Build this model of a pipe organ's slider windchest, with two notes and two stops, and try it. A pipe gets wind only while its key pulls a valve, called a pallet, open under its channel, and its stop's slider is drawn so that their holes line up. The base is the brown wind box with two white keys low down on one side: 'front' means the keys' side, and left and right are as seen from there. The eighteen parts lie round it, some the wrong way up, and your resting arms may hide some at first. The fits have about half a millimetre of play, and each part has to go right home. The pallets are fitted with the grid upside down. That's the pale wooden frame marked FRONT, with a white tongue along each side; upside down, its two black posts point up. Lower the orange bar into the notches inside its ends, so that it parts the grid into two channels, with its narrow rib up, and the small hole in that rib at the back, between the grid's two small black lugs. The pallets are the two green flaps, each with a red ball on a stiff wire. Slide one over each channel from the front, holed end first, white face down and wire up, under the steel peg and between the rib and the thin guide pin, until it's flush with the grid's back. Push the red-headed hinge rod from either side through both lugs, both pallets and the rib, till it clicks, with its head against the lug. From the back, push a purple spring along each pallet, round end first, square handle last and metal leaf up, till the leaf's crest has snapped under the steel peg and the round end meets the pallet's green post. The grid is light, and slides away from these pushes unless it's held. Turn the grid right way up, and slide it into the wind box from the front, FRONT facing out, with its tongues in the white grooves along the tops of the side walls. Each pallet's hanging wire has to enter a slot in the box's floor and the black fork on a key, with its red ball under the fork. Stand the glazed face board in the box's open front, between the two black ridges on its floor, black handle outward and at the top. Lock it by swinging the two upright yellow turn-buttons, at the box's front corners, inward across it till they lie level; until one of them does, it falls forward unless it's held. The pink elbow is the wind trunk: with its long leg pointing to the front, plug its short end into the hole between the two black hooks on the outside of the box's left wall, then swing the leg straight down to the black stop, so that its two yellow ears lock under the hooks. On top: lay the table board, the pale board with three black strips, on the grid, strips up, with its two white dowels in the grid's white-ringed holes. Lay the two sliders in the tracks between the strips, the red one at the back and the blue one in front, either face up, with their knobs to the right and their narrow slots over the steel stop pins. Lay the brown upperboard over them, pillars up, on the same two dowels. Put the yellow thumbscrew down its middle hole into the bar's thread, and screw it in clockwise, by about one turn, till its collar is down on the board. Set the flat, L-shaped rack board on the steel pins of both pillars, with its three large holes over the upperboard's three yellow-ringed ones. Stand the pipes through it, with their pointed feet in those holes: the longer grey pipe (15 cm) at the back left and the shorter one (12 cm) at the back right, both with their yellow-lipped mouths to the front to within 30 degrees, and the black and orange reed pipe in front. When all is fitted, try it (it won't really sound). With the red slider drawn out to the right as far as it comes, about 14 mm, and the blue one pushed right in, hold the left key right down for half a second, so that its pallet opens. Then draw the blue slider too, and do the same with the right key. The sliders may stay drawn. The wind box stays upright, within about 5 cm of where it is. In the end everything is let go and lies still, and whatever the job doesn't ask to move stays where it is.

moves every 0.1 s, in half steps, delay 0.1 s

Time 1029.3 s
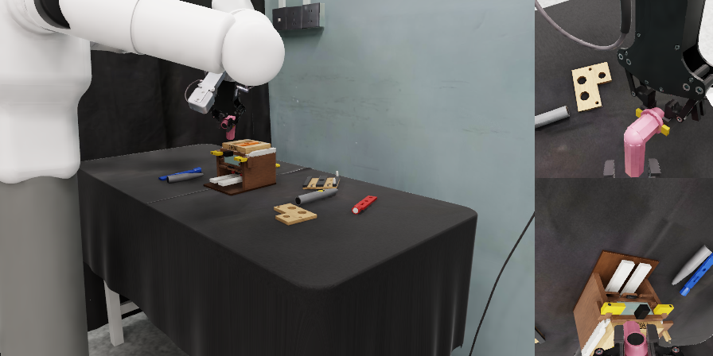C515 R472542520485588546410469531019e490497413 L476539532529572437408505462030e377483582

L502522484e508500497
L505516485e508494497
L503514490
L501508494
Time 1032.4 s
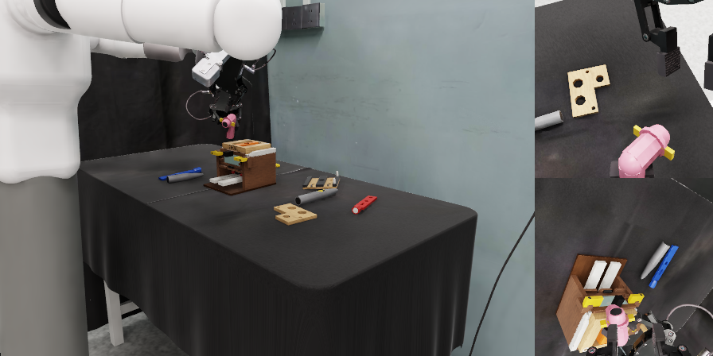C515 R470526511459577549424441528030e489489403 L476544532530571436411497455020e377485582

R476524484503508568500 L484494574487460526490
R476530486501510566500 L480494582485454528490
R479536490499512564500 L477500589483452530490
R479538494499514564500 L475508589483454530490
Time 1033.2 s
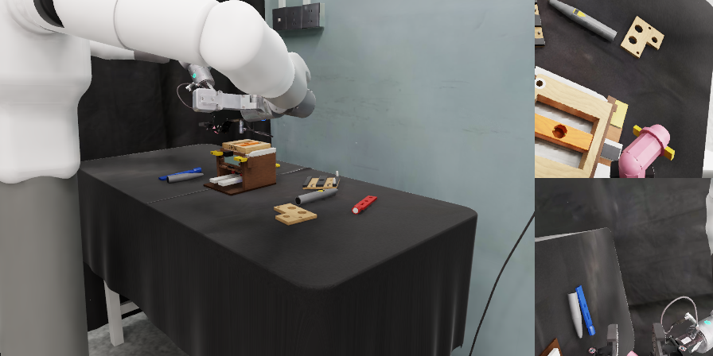C515 R459535510424510564511405529030e486498400 L467548565539571441465453419020e366487586

R477544508493524565500 L469566592485456530490
R477544510490524563500e489540509 L471572585487458528490
R475544513488526564500e489536509 L477576569487462526490
R477542514486526562500 L486578556488466523490
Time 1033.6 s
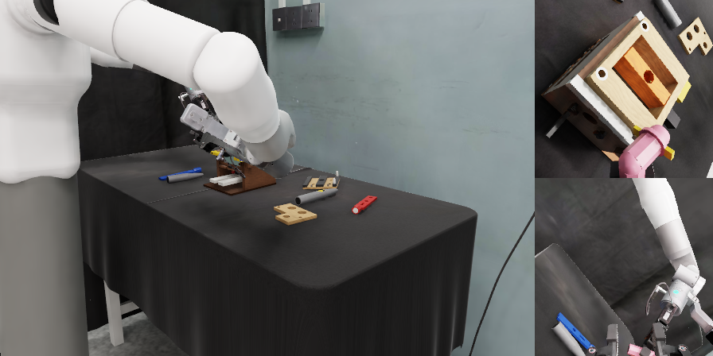C515 R456540512437484576553419527030e484506401 L462560581542573446497441419020e365491585

R477542514484528560500 L495574533488472519490
R480538516482528558500 L504570518490474517490
R480536518480528558500 L510552499493482513490
R482534522480530558500 L513534487495488509490
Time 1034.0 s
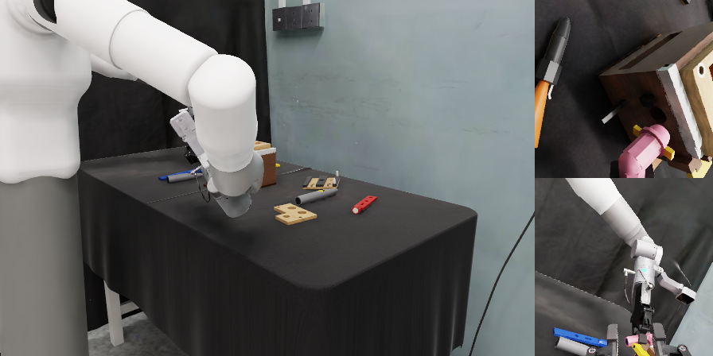C515 R455548517470471591589458516030e481513401 L462574587543575449523437426020e371497582

R482534524476530557500 L511516487496494504490e514498497
R483532526474530555500 L501508494e508488501
R487528528471530551500e481524496 L495504507
R487528529471530551500e482526498 L498502504
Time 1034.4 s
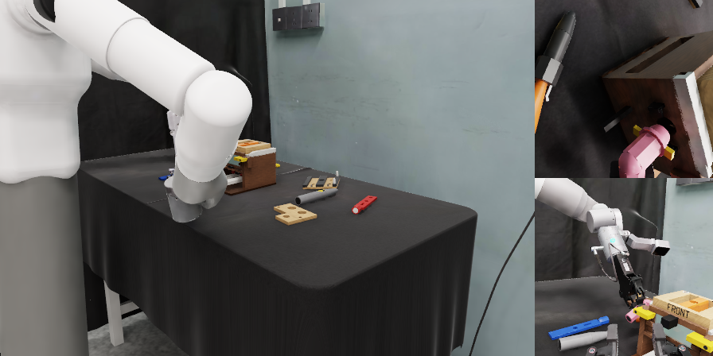C515 R454555523503485599600497496030e478517402 L463576585543575449526436428020e373497581

R491522531469530549500
R490522535467528548500
R491514531472524541500
R489510529475518535500
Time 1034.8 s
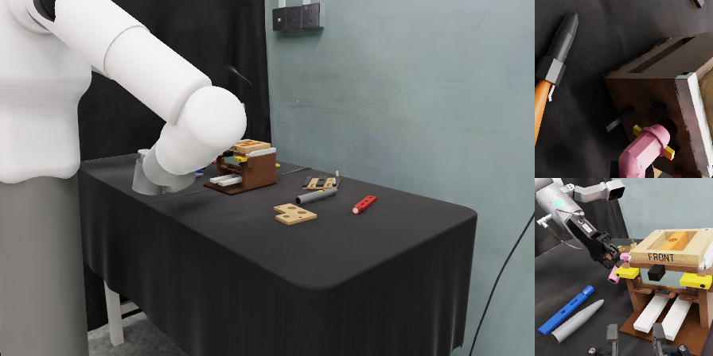C515 R454561528524511596594524474030e476521404 L463576585543575449526436428020e373497581

R490508521480512524500 Le504486504
R489500515488508515500 Le504484504
R493502507495504507500 L496500504
R496496504
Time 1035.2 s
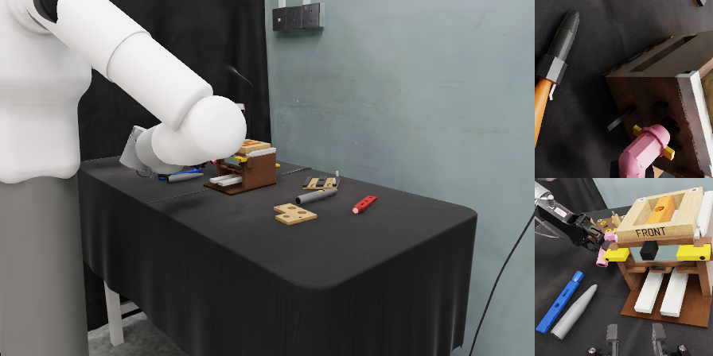C515 R453564532529528591586534462030e476523408 L463576585542575449526436427020e373496581

hold
hold
hold
hold
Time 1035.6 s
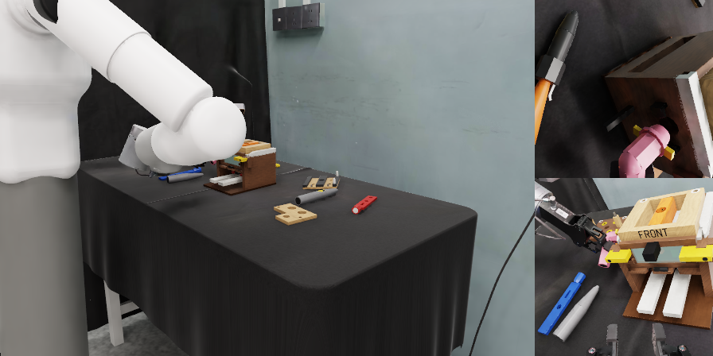C515 R452563532529528591586534462030e476524408 L463576585542575449526436428020e373495581

hold
hold
hold
L504500498
L507500493
